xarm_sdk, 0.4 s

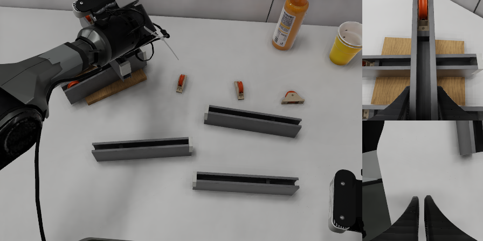R 170 -271 106, 2 27 -96, 99 -13 -2, 4. L 497 182 101, 44 42 -80, 65 -76 -5, 21. Camera 25 -23 687, 47 5 -88, 10 -100 0
right.set_servo_cartesian([170.0, -270.9, 106.5, -178.9, -15.4, 82.0])
right.set_gripper_position(36)
left.set_servo_cartesian([496.8, 181.8, 101.4, -176.4, -37.2, 38.1])
left.set_gripper_position(180)

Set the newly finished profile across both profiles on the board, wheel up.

right.set_servo_cartesian([170.0, -270.9, 106.5, -179.0, -15.4, 82.0])
right.set_gripper_position(33)
left.set_servo_cartesian([499.1, 180.8, 101.4, -177.4, -37.6, 38.1])
left.set_gripper_position(0)
